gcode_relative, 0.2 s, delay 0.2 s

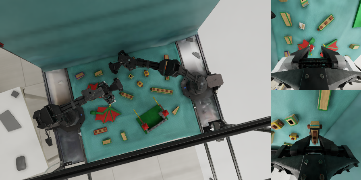R 283 -38 79, 11 -23 -97, 94 34 3, 31. L 84 147 143, 4 -13 -99, -96 -27 0, 46. Camera -94 22 1495, 12 -4 -99, -24 -97 1

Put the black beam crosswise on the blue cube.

T1 G91 G1 X0.4 Y0.0 Z-0.1 A0.1 B0.0 C-0.2 S0.0
T2 G91 G1 X0.0 Y0.0 Z0.0 A0.0 B0.0 C0.0 S47.1
